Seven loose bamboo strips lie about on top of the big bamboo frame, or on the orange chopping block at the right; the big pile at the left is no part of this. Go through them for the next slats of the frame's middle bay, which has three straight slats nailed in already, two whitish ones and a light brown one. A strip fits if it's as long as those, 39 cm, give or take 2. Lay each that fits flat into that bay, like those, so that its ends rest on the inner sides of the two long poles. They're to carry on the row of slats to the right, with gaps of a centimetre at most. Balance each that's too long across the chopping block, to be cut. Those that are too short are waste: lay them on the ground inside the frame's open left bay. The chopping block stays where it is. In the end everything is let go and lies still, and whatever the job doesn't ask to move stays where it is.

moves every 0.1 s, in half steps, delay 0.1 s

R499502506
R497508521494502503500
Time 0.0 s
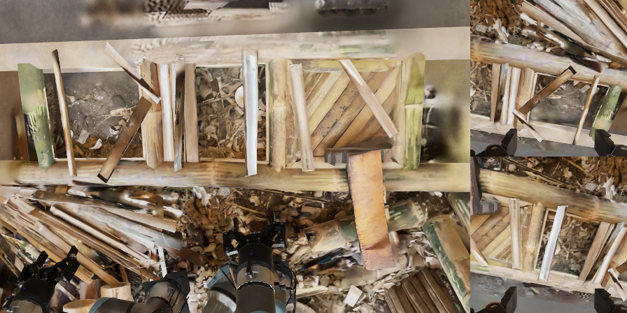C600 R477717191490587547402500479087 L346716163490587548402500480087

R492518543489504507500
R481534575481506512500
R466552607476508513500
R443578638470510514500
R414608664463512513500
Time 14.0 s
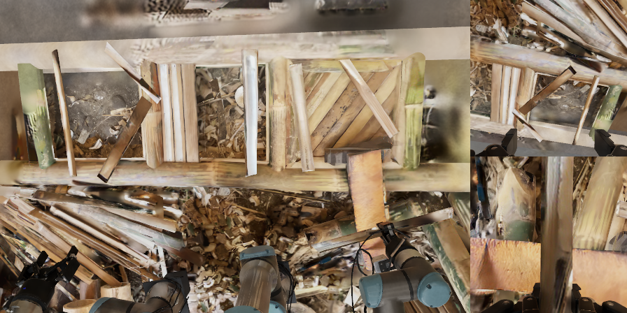C600 R572795161486597517470479593035 L346716163490587548402500480087

R498548500
R498550500
R498546500
R498546500
R498546500
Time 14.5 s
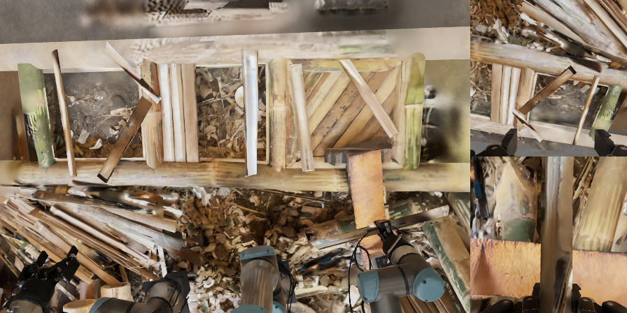C600 R572802161485597517470479593035 L346716163490587548402500480087

R500548500
R500548500
R500550502
R500540502
R500540502
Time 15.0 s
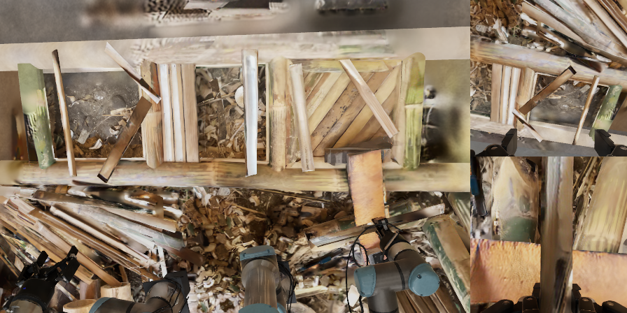C600 R572809161485597517470479593035 L346716163490587548402500480087

R500540500
R500544500
R500546500
R500548500
R500538502
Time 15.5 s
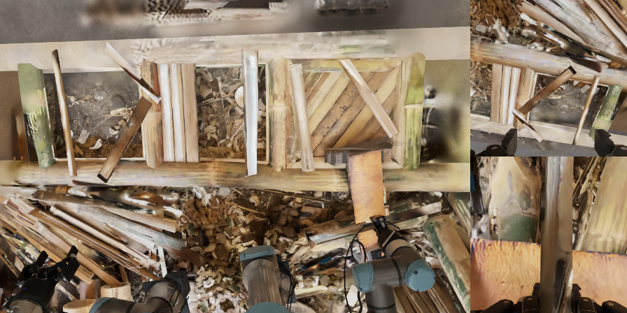C600 R571815161485597517470479593035 L346716163490587548402500480087

R500540502
R500540502
R500534502
R500530502
R500526500
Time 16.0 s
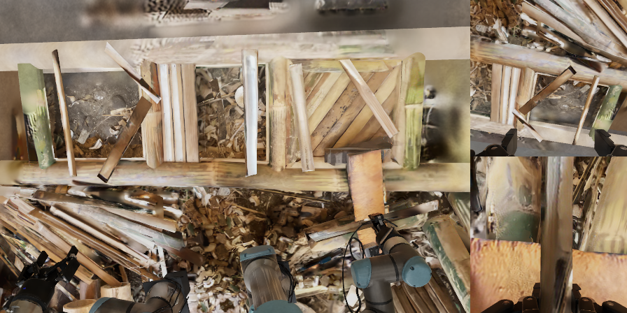C600 R571821161486597517470479593035 L346716163490587548402500480087

R500518500
R500512500
R500506500500500500514
R500504502500500500511
R500502502500500500511
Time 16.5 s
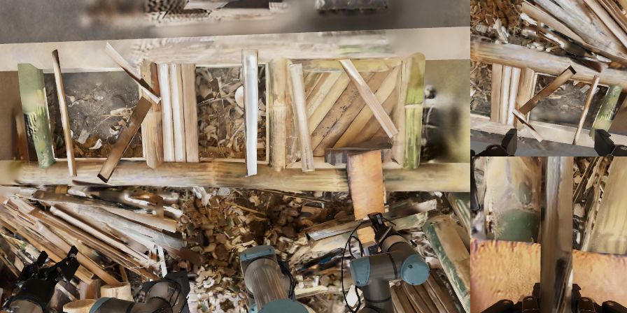C600 R571824161485597517470479593035 L346716163490587548402500480087

R500500502500500500511
R500500500500500500507
hold
hold
hold
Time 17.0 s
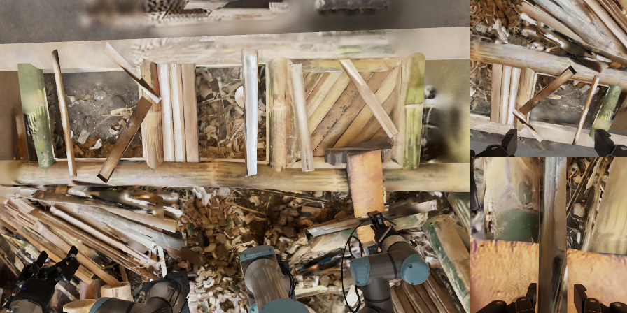C600 R571824161485597517470479593046 L346716163490587548402500480087

hold
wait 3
R502486498
R504476498
R507464495
R509458493
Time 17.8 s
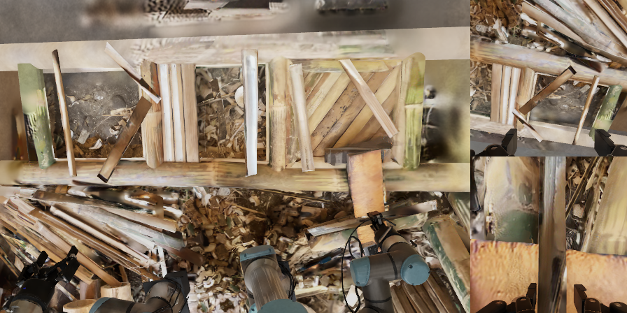C600 R571822161485597517470479593046 L346716163490587548402500480087

R507464493
R505462495500500498540
R504460498500500498540
R504456498500500498540
R504452499500500500540
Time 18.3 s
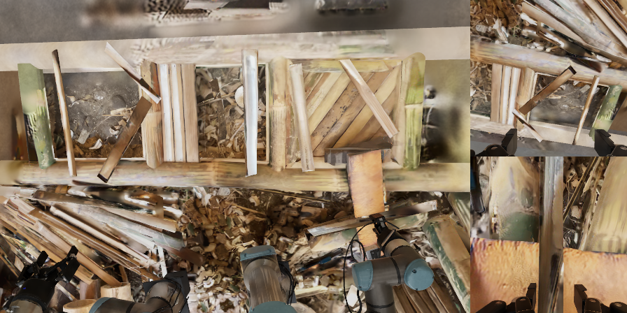C600 R572817160486597517470479593054 L346716163490587548402500480087

R504450499500500500525
R502450500500500500511
R502458500
R502458500
R502458500
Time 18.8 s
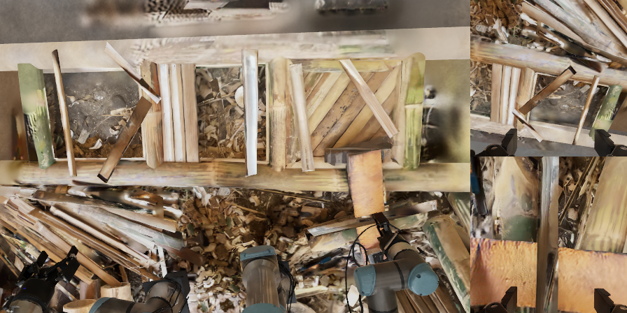C600 R572809160486597517470479593086 L346716163490587548402500480087

R502454500
R502452500
R502450500
R502450500
R502458500
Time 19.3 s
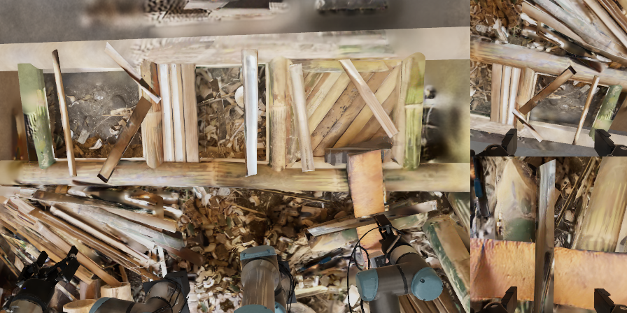C600 R572803160486597517470479593086 L346716163490587548402500480087

R502470500
R502482500
R502490500
R502494500
hold
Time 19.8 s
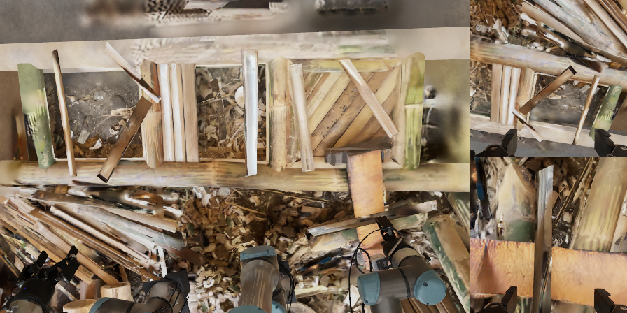C600 R572799160486597517470479593086 L346716163490587548402500480087

hold
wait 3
R497502506500498500500
R489504528498492498500
R475504558498480498500
R456506596496468497500
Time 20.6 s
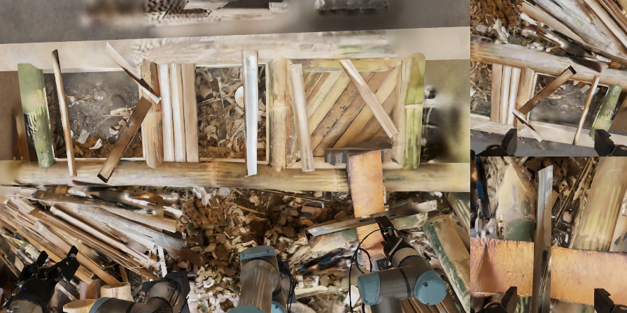C600 R572799161486598517468479593086 L346716163490587548402500480087

R433508636493454495500
R405510672493442493500
R373512702493432491500
R337514723493424489500
R363510675495440491500
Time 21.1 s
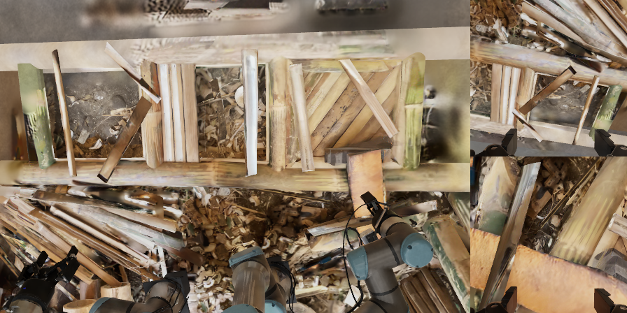C600 R561800182485598511446483583086 L346716163490587548402500480087

R336512681494434489500
R304514683494430489500
R337512644497444490500
R300516651496438488500
R267518649498432488500
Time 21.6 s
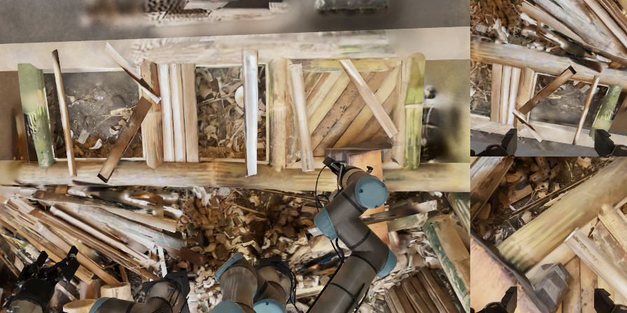C600 R534802211489599503419490557086 L346716163490587548402500480087

R307516616499446490500
R275516614499440490500
R255518602501438490500
R302514578501450492500
R283516568501448490500
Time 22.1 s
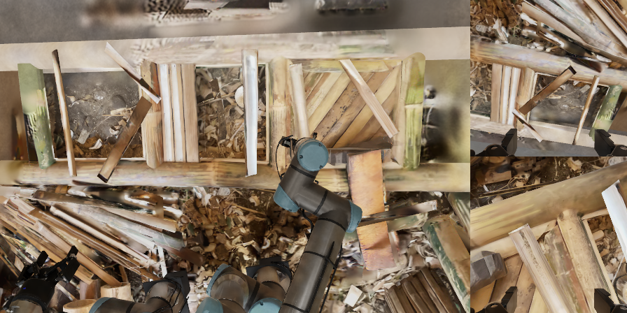C600 R501804230494600500404495529086 L346716163490587548402500480087

R281516557501450490500
R280516547501450492500
R301516534501456492500
R344512522501466494500
R395510512501478496500
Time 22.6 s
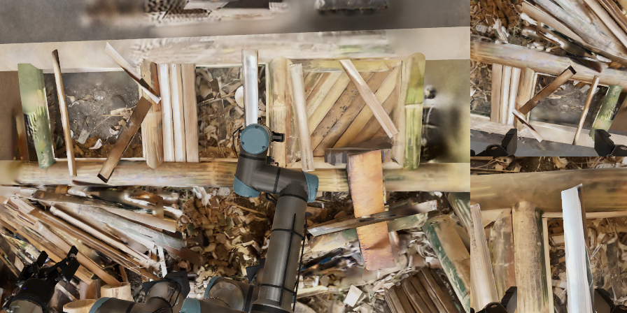C600 R473806237499600499400499507086 L346716163490587548402500480087

R438506506502488498500
R466504502500494500500
R484504500
R492502499
R496502499
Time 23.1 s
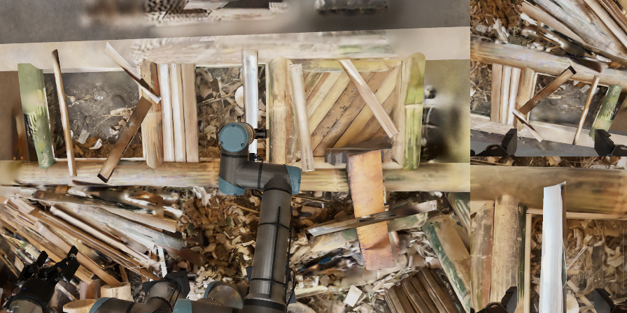C600 R463806238500600500400500500086 L346716163490587548402500480087

R496502499
hold
hold
hold
hold
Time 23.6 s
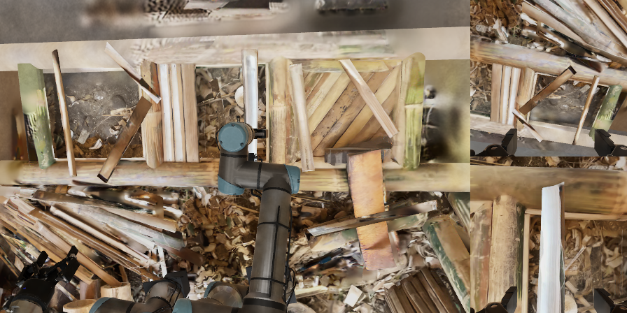C600 R462807238500600500400500499086 L346716163490587548402500480087

hold
R503510508
R502518516
R503528524
R502532528
R502536530
R502536532
R500538532
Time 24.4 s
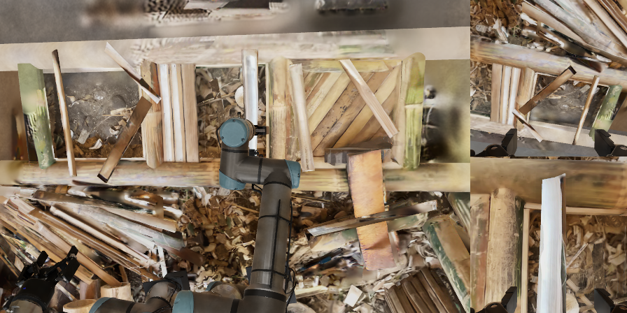C600 R463811241500600499400500500086 L346716163490587548402500480087

R500538532
R500538532
R500538532
R502538532
R502540530
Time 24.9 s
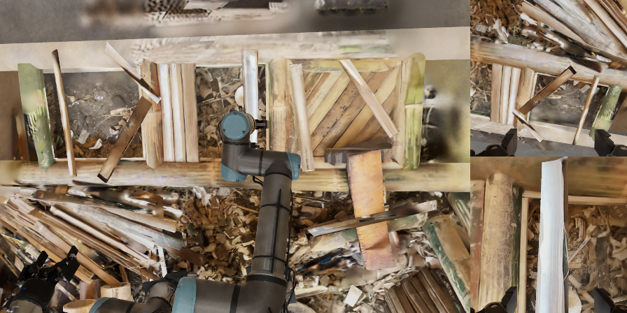C600 R463816246500600499400500500086 L346716163490587548402500480087

R502540530
R500542528
R500542528
R500542528
R500542528
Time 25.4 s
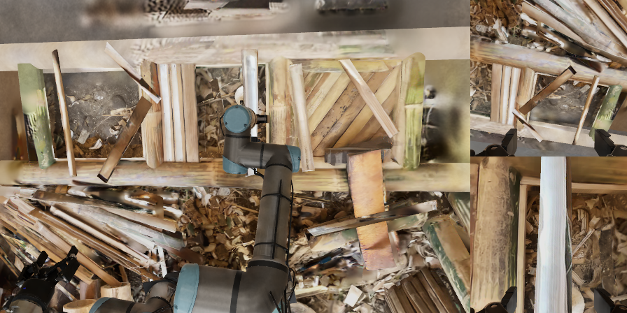C600 R463823250500600499400500500086 L346716163490587548402500480087

R501534522
R501536520
R500538516
R500534514
R499532510
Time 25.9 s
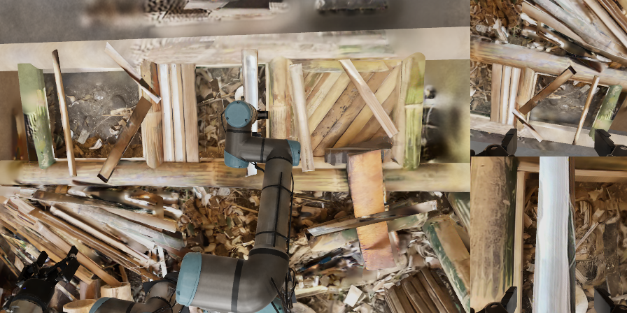C600 R463828253500600499400500500086 L346716163490587548402500480087

R501528506
R501520504502502500460
R500514502502502500460
R500508502502502500460
R500506498
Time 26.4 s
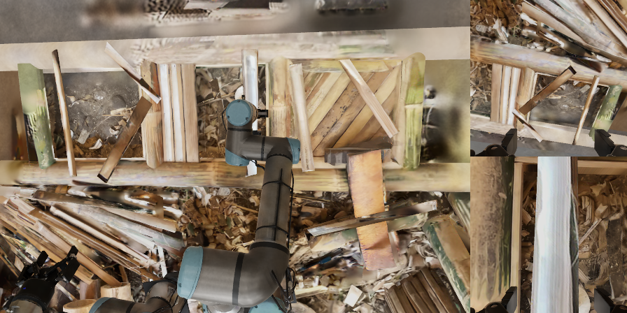C600 R463832254500600500400500500079 L346716163490587548402500480087

R500504498500500500460
R500502498500500500460
R500502498500500500460
R500502498500500500460
R500502498498500500460
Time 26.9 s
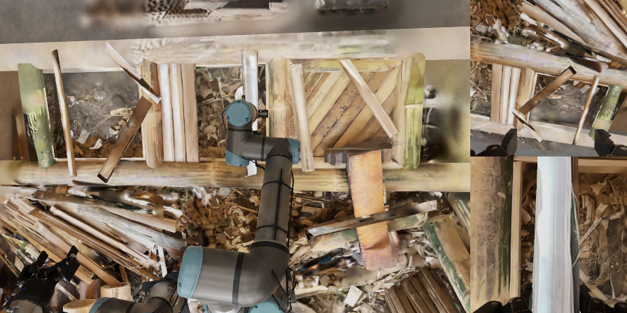C600 R463832254500600501400500500053 L346716163490587548402500480087

hold
hold
hold
hold
R500494498
R500486498
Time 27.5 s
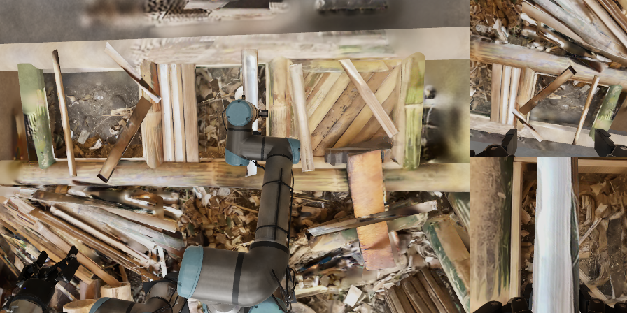C600 R463832254500600500400500500053 L346716163490587548402500480087

R500474498
R500462500
R500452502
R501446504
R501444504
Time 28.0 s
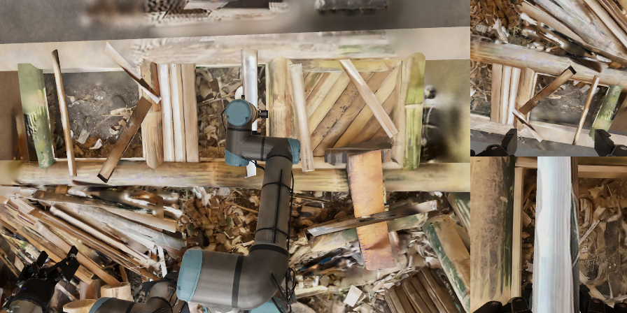C600 R463829254500600499400500500053 L346716163490587548402500480087

R501450504
R500448502
R500448502
R500446502
R500446502
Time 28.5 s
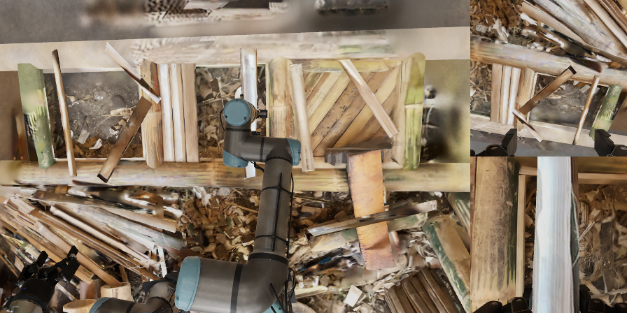C600 R463822254500600499400500500053 L346716163490587548402500480087

R501444504
R501450504
R501460504
R500472502
R500482502
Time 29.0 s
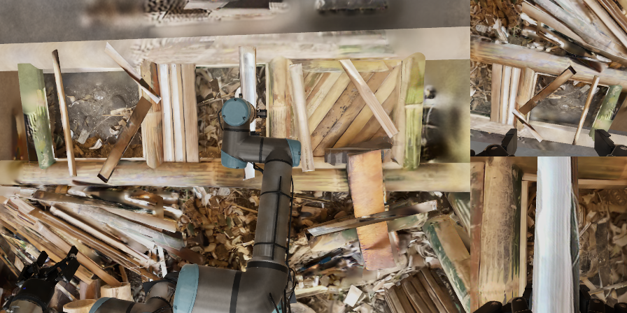C600 R463815254500600499400500500053 L346716163490587548402500480087

R500488502
R500490502
R500492502
R500494502
R500496502
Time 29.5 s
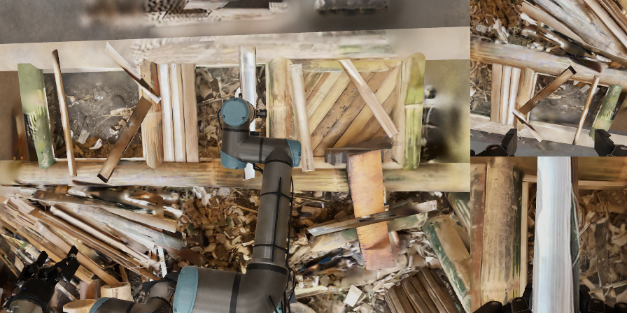C600 R463814254500600499400500500053 L346716163490587548402500480087

hold
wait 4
R512498498500502500490
R545492492500510502490
R594480482501520506490
R653468466499534510490
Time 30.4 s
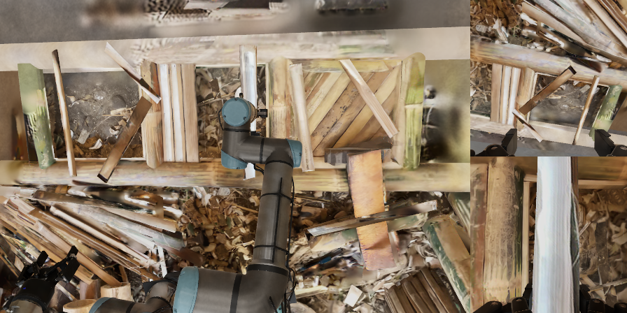C600 R466813254499600500400499502053 L346716163490587548402500480087

R709456445500548514490
R753446417500560518490
R706456427500550514490
R727452402502558516490
R740448374503566520490
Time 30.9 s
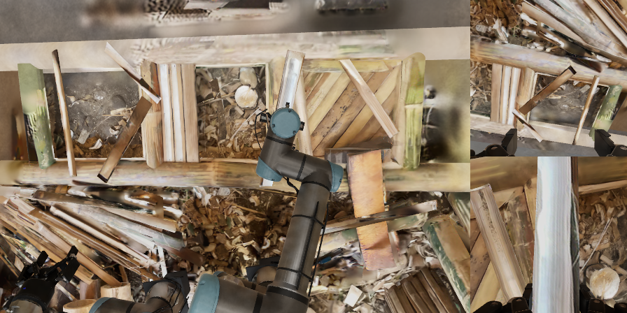C600 R497806245492600501404492527053 L346716163490587548402500480087

R692458394502554516490
R710452364504564518490
R715448339507572519490
R668460365506558515490
R675456340508566517490
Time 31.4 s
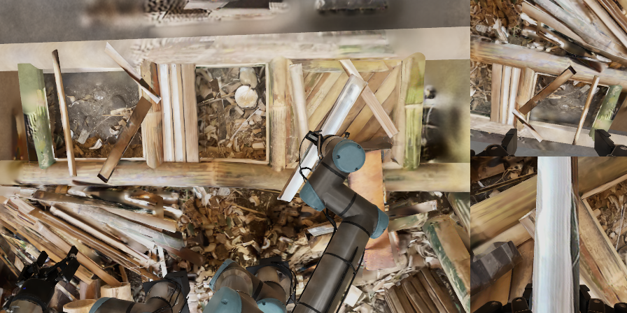C600 R527799228485599507417484554053 L346716163490587548402500480087

R667456323511570519490
R666456303512576519490
R627466340512562515490
R612468340512562513490
R593472349512558513490
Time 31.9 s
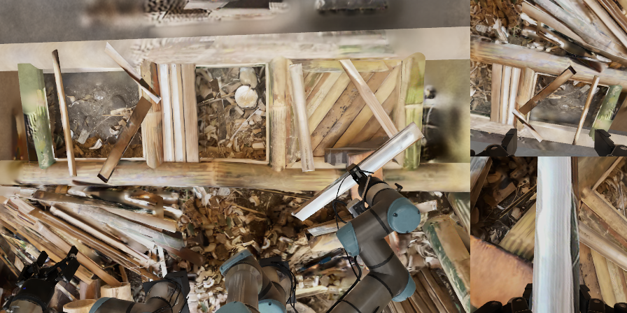C600 R553792201481596520445473579053 L346716163490587548402500480087

R582474354511556511490
R568478370511550509490
R547484399509538507490
R530492434507526505490
R515496460502514504490
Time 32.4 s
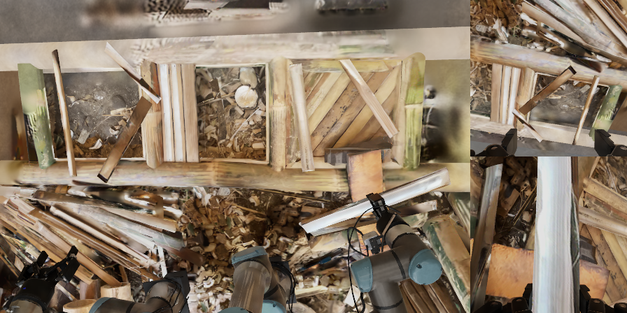C600 R564788183482594529466467588053 L346716163490587548402500480087

R507500479502508502490
R503500490
R499502496
hold
hold
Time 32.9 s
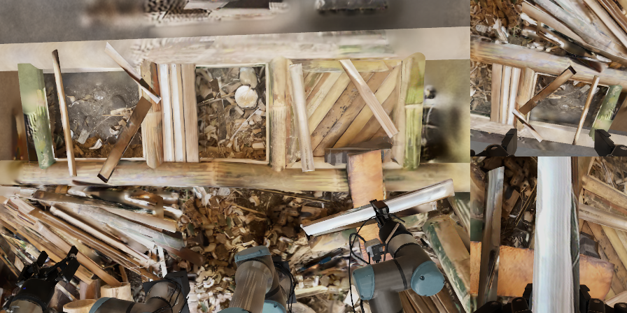C600 R565788180483594531471465589053 L346716163490587548402500480087

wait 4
R500512500
R500524500
R500536500
R500544500
R500548500
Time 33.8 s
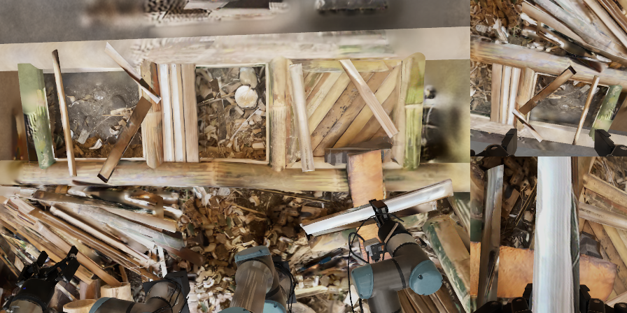C600 R565791180483593531471465589053 L346716163490587548402500480087

R500550498
R500546498
R500546498
R500546500
R500548500
